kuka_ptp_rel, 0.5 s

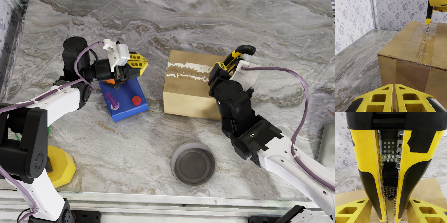R joints 39 81 50 7 37 34, 381 -128 225, 94 -1 -33, -12 -94 -31, 35. L joints -9 109 58 33 65 18, 421 95 170, 28 -95 -14, -96 -28 0, 0. Camera -3 -5 935, 35 3 -94, 4 -100 -2

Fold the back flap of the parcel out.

R: PTP_REL {A1 -1.69, A2 -1.73, A3 -1.46, A4 0.19, A5 -1.45, A6 -0.51}
R: GRIP(0.0)
